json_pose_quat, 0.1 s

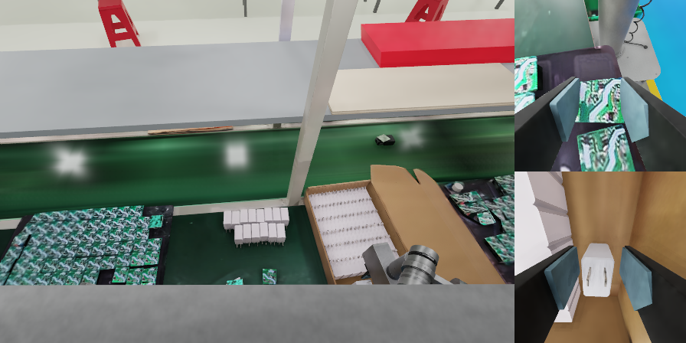R 229 -346 59, 0 1 -100, -99 -16 0, 41. L 131 373 35, -8 -61 -79, -99 13 0, 38. Base. Camera 74 1 851, 59 -1 -81, 0 -100 1
{"right": {"position": [0.229, -0.346, 0.059], "rotation": [0.002, -0.760, 0.649, 0.002], "gripper": 0.041}, "left": {"position": [0.131, 0.373, 0.035], "rotation": [0.244, 0.624, -0.711, 0.212], "gripper": 0.038}, "base": [0.000, 0.000, 0.000]}

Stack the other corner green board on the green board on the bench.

{"right": {"position": [0.227, -0.346, 0.086], "rotation": [0.000, -0.760, 0.650, 0.003], "gripper": 0.040}, "left": {"position": [0.133, 0.367, 0.065], "rotation": [0.244, 0.626, -0.710, 0.211], "gripper": 0.029}}
